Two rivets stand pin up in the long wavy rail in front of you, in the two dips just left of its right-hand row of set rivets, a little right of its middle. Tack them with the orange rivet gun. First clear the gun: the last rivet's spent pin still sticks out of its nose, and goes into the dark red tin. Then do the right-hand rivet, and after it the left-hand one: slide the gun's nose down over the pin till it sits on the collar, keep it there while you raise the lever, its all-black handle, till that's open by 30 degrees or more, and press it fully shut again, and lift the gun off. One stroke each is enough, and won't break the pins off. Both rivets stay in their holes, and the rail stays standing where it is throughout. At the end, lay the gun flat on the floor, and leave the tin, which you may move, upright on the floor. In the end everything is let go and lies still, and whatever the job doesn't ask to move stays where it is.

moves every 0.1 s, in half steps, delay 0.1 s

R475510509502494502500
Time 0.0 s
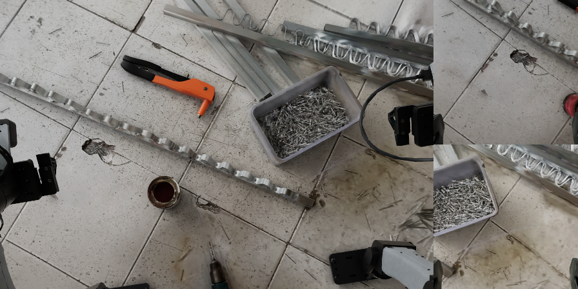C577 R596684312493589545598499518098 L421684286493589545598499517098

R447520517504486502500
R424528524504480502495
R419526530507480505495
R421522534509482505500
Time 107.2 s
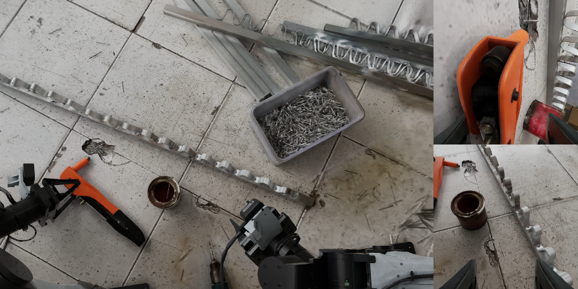C577 R517710268441555559570498572045 L421750283567556549539417540058

L463494471507504507500
L464496467505506507500
L466482467503508508500
L468466468503508508500
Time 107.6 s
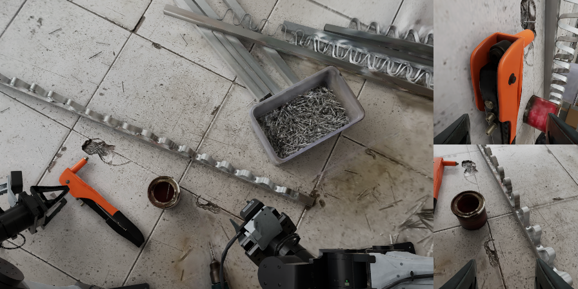C577 R517710268441555559570498572045 L415748279567554552538416539058

L475448473501508508500
L483436476501508508500
L492436481501508508500
L496438485501508510500
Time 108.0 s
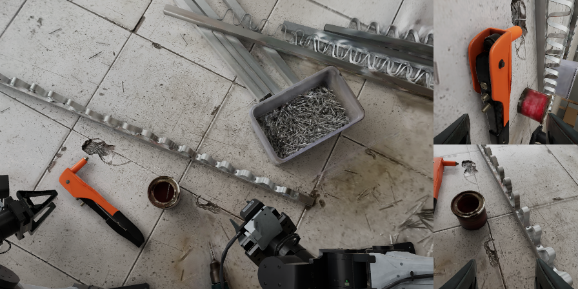C577 R517710268441555559570498572045 L412740277567553551538416538058

L498460488501506510500
L497480492501506510500
L495492491501506510500
L493496493501506510500
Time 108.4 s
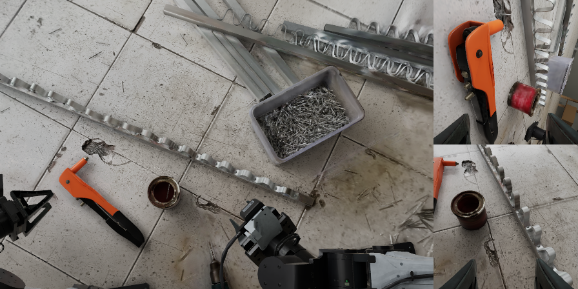C577 R517710268441555559570498572045 L413735276568553550537415538058

L491498495502504512500
L488498496502504512500
L488498496502504512500
L490498499503502510500
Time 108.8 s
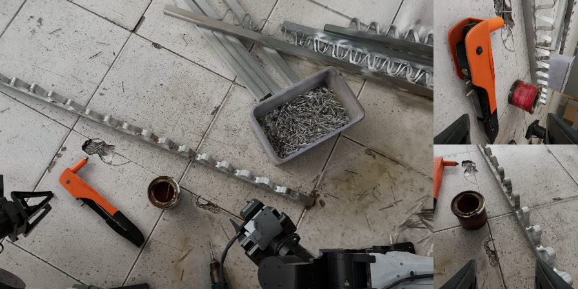C577 R517710268441555559570498572045 L412735275568554549540416538058

L494500499503502506500
hold
L498504502
hold
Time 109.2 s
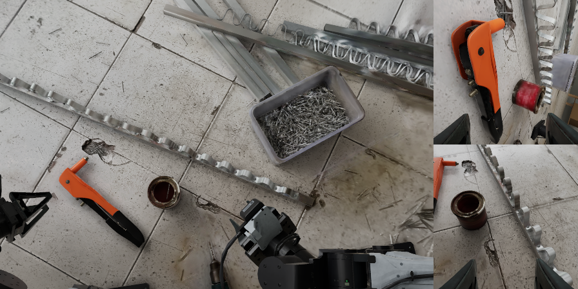C577 R517710268441555559570498572045 L412735275567556549542417537058

hold
hold
hold
hold
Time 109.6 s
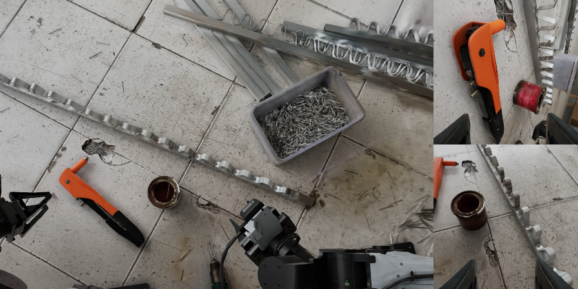C577 R517710268441555559570498572045 L412735275567556549543417536058

hold
hold
hold
hold
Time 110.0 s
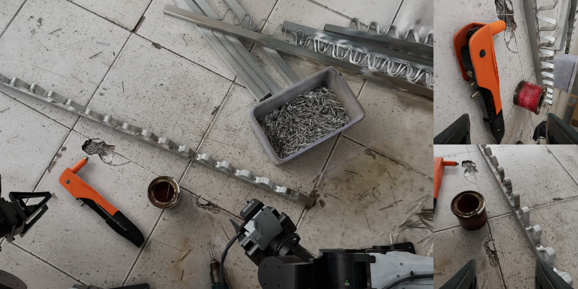C577 R517710268441555559570498572045 L411735275566556549543417536058

hold
hold
hold
hold
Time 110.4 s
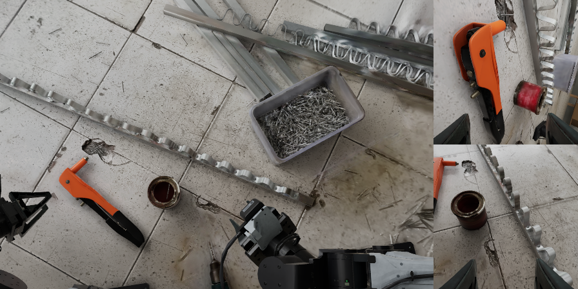C577 R517710268441555559570498572045 L411735275566556549543417536058

hold
hold
hold
hold
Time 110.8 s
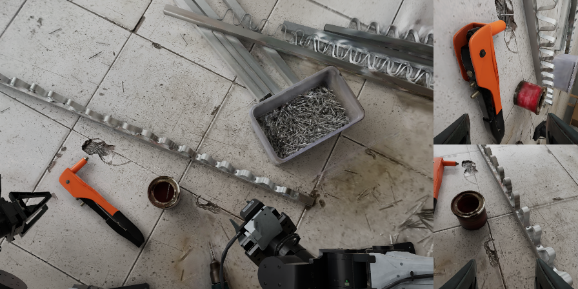C577 R517710268441555559570498572045 L411735275566556549543417536058

done
